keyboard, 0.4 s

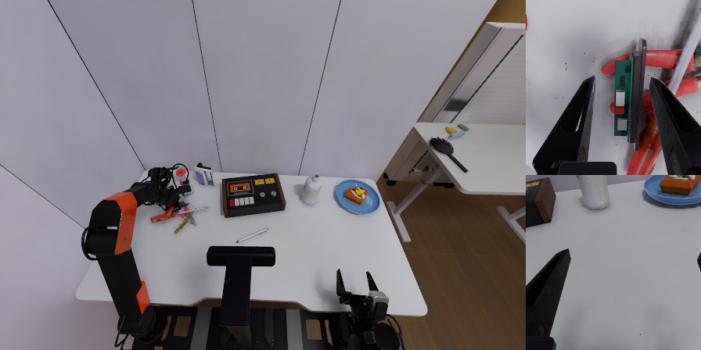R 306 697 204, 5 4 100, 99 14 -5, 93. L -342 763 510, 9 90 43, 43 36 -83, 41. Camera 815, 2 75 66, 100 -2 0

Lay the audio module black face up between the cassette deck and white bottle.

L> f9 w4 x1
